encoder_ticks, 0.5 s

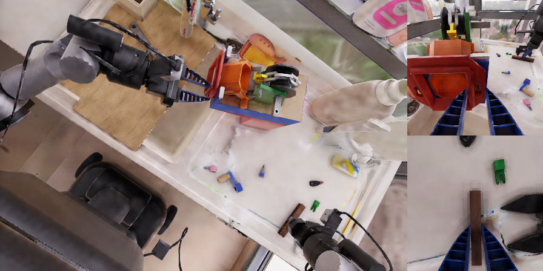R joints 11 -77 -12 -95 -76 72 -84, 298 -539 22, 22 -4 -97, -14 -99 1, 17. L joints -29 30 -19 -111 74 49 125, 427 -57 186, 37 -90 -24, -92 -38 2, 27. Camera 249 -71 743, 15 -8 -98, 56 -81 15
2175,1172,1915,965,1182,2865,1092,17,1721,2387,1835,783,2895,2602,3467,27

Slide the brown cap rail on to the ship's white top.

2175,1172,1915,965,1182,2865,1092,0,1715,2379,1830,790,2888,2601,3464,0
